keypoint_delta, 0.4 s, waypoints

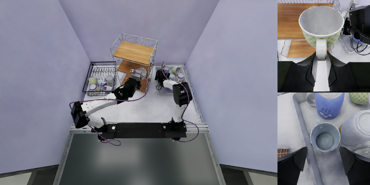R 238 874 680, 27 53 81, 95 -1 -31, 80. L -7 650 485, 34 21 92, 94 1 -35, 17. Camera 956, -1 87 50, 100 1 0

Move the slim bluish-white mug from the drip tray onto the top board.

R509527526511494503500498499 L517497549487486508519488496
